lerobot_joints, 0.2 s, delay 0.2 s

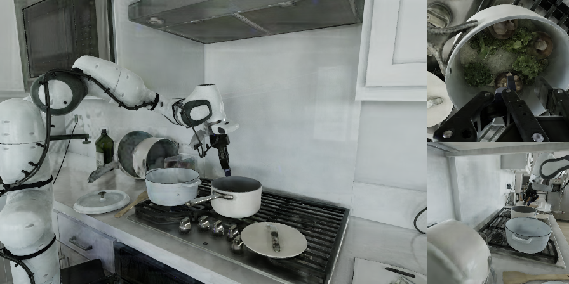R joints -5 2 2 -109 -1 128 32, 640 -34 205, 27 -1 -96, 57 81 15, 28. Camera 72 -816 489, 53 83 -17, 84 -54 0
{"j1.pos": -5.0, "j2.pos": 2.0, "j3.pos": 2.1, "j4.pos": -109.1, "j5.pos": -1.0, "j6.pos": 127.7, "j7.pos": 32.5, "grip.pos": 32}

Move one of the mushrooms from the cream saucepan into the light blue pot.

{"j1.pos": -4.7, "j2.pos": 15.5, "j3.pos": 1.0, "j4.pos": -90.7, "j5.pos": -4.7, "j6.pos": 119.4, "j7.pos": 41.3, "grip.pos": 32}
